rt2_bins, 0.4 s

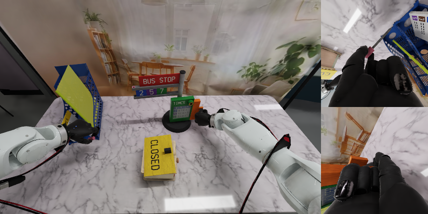R 624 -260 61, 59 -29 -75, -32 -94 12, 0, tips 26 -132 189, 23 -144 187, -3 -121 122, 12 -123 89, 27 -118 103. L 426 305 128, -5 -35 -94, 100 -2 -4, 13, tips -7 128 212, -16 148 196, -22 118 121, -8 119 114, 8 117 107. Camera 90 -12 704, 68 0 -73, 0 -100 0

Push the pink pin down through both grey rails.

0 128 129 128 127 128 127 253 128 128 128 128 128 128 128 128 128 128 128 128 128 128 128 145 109 159 94 126 131 255 128 128 128 128 128 128 128 128 128 128 128 128 128 128 128
